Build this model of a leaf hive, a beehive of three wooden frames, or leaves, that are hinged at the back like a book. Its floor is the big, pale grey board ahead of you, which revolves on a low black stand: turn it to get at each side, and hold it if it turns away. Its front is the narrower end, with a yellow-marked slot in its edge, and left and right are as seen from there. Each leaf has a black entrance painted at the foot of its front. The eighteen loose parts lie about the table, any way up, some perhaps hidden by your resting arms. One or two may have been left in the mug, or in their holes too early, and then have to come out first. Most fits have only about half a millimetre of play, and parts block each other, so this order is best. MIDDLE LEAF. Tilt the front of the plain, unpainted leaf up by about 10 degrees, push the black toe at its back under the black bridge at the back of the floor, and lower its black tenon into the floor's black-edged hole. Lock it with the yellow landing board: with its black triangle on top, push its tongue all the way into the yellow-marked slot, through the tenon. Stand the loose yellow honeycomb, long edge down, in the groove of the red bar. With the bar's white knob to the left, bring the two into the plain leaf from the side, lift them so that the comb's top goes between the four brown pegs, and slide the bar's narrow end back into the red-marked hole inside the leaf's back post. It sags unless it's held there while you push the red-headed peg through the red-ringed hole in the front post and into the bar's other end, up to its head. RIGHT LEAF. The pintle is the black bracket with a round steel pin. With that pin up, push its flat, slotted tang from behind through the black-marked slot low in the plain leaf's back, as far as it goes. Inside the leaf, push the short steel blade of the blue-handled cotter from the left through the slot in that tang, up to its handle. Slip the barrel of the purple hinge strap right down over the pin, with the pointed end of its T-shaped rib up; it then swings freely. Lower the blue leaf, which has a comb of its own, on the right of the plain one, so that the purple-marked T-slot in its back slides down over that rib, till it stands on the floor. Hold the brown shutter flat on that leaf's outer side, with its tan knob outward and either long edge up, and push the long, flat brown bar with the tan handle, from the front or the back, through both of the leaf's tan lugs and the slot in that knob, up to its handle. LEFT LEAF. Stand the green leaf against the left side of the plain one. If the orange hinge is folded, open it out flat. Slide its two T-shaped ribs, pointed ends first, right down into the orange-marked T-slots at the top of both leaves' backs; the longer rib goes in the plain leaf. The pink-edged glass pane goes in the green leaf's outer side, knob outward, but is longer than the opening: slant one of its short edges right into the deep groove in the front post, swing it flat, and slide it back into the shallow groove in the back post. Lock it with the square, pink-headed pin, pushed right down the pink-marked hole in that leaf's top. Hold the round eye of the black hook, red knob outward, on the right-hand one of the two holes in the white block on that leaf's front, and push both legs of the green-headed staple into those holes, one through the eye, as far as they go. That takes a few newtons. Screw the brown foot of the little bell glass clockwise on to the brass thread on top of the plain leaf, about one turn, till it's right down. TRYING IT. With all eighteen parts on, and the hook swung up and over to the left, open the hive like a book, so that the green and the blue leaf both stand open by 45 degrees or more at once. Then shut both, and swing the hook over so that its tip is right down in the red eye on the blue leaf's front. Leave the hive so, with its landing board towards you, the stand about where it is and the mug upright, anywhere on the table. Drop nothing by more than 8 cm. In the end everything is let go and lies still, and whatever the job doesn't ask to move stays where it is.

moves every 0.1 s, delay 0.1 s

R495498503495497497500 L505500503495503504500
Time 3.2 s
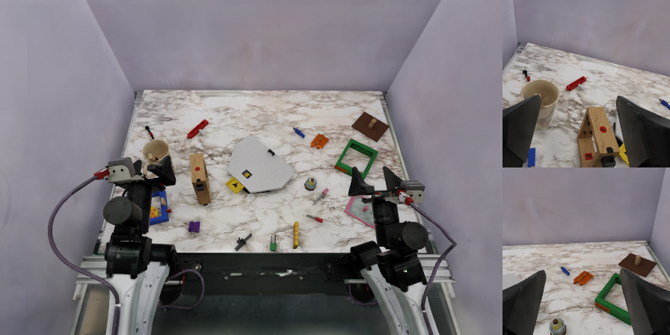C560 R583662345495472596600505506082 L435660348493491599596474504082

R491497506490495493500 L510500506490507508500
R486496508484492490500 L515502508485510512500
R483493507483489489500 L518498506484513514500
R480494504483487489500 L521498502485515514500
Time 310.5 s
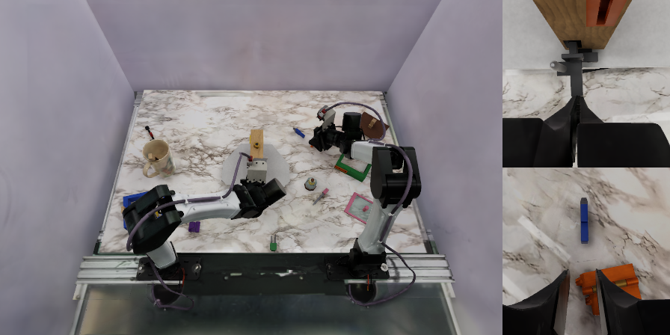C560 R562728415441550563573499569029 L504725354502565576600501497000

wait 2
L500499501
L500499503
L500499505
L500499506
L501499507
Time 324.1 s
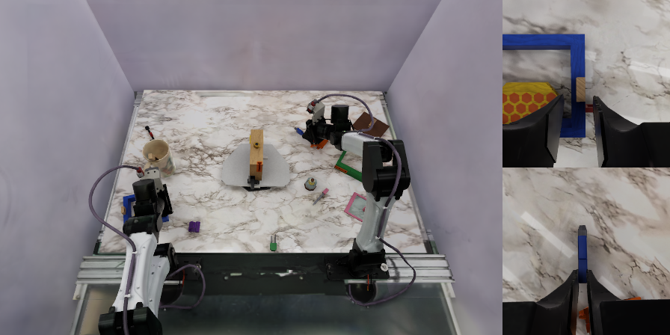C560 R554724420440553560571500571009 L425727342482571568597500525031

R494459445501483498492
R492480442497483498492
R495499455495487498492
R492503454495486499492
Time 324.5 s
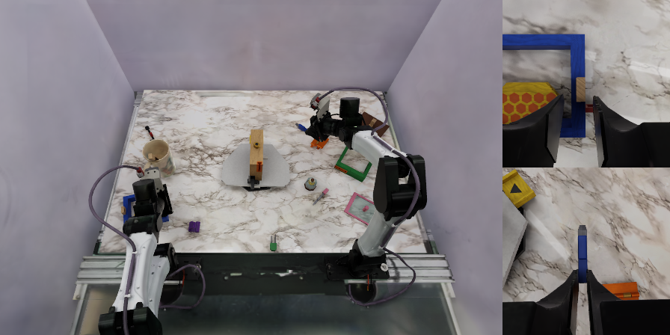C560 R552710408434552554561496579009 L425727342482571568597500525031

R488500452497484499492
R484495448498482500492
R475495447500478500492
R468499449501475501492
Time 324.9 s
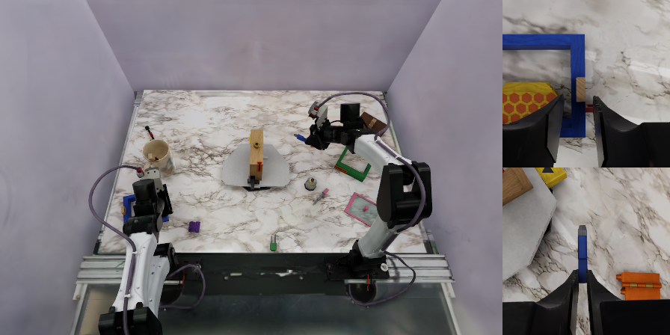C560 R549708397429555544551497586009 L425727342482571568597500525031

R470507456500477501492
R469515457499477502492
R469517458499477503492
R472515463499480503492
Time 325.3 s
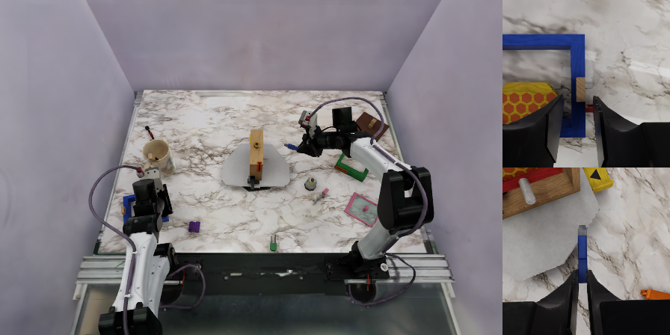C560 R540710388421554530533496594009 L425727342482571568597500525031

R470517464499479503492
R472519467499481503492
R478520472498484503492
R481523472497485503492
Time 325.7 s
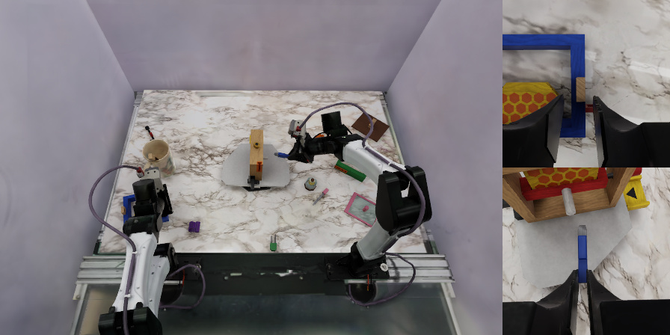C560 R531712380417553517517495598009 L425727342482571569597500525031

R484521475497487503492
R485519476497487503492
R487516479497489503492
R488515482497491503492
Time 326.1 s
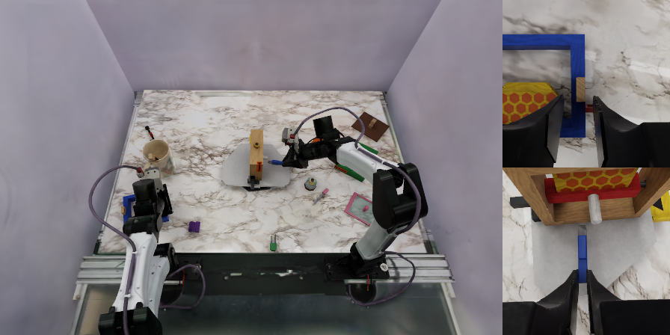C560 R527715377415553509508495600009 L425727342482571569597500525031

R489513484497493503492
R489512485497494503492
R491511486498494503492
R491511488497496503492
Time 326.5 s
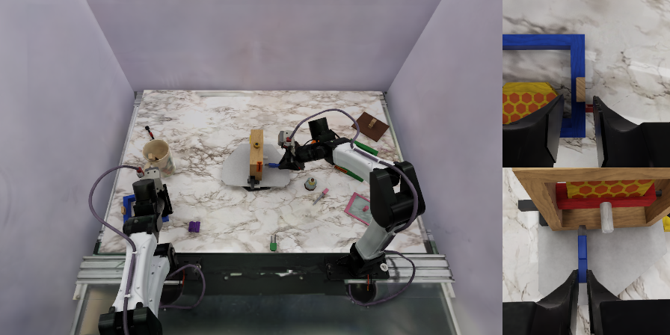C560 R525716375415552507505495600009 L425727342482571569597500525031

R491511489497496503492
R489511489497497503492
R492511489496497502492
R495511489496498502492
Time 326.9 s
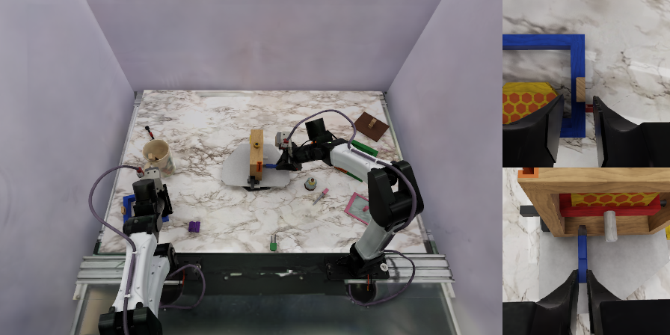C560 R522717375414552506503494600009 L425727342482571569597500525031

R498510491496498502492
R499510492496498502492
R499511491496498501492
R500511491496498501492
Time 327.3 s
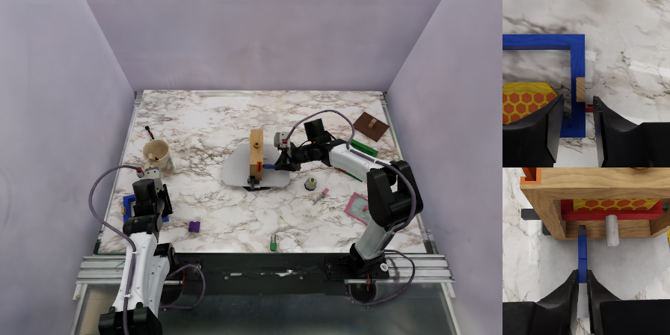C560 R522717375414551505503495600009 L425727342482571569597500525031

R500509491497498501492
R499505493498498502492
R499501496
R499498499
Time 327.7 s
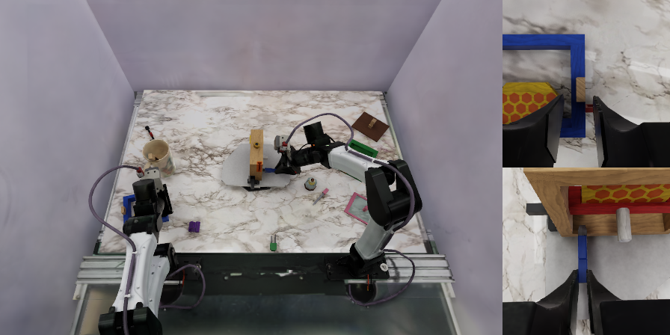C560 R522720372414551503502498600009 L425727342482571569597500525031

hold
hold
hold
hold
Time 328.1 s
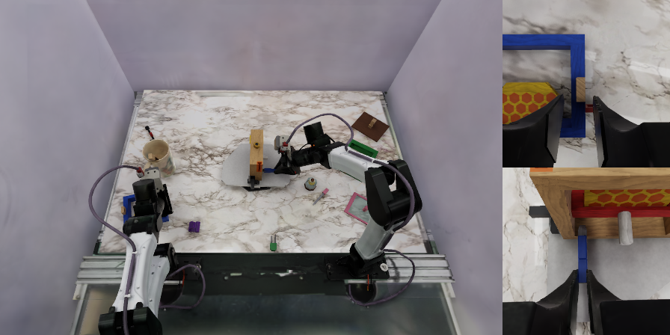C560 R521719372413550502501498600009 L425727342482571569597500525031

R499501500
R496503499
R494504498499500499492
R492505498
R492505498
R493505500
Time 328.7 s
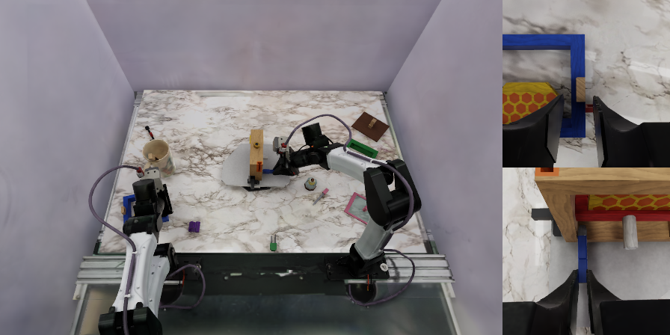C560 R519720371413550501500498600009 L425727342482571569597500525031

R494504501
R494505501
R494506500
R495506500
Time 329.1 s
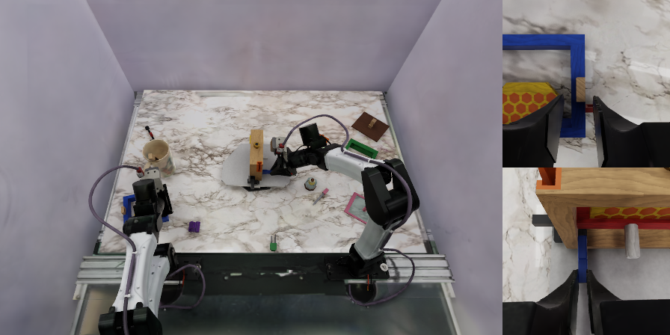C560 R517720371413549501499498600009 L425727342482571569597500525031

R497505500
R498505500499502497492
R499505500499502497492
R500506500499502497492
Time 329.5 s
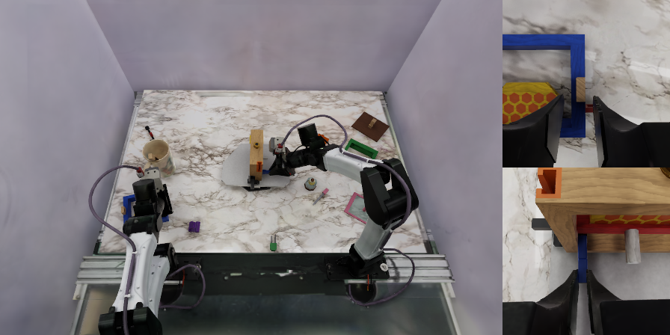C560 R516720371413548501500497600009 L425727342482571569597500525031

R500505500499501497492
R500505500499501497492
R500505500
R501503501
